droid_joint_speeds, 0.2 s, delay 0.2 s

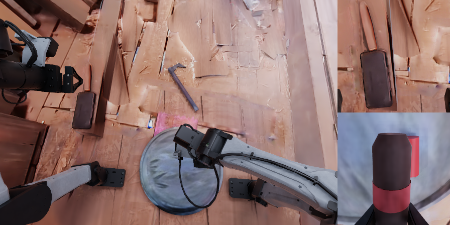R joints 64 89 58 -62 2 -26, 113 -90 74, 1 -4 -100, 100 0 1, 27. L joints 13 77 99 -84 6 12, 275 354 311, 46 0 -89, -1 -100 0, 98. Camera 52 8 714, 33 6 -94, 8 -100 -3

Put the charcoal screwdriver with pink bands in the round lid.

[0.22, 0.18, -0.04, 0.15, -0.02, 0.23, 0.79, 0.00, 0.00, 0.00, 0.00, 0.00, 0.00, 0.00]
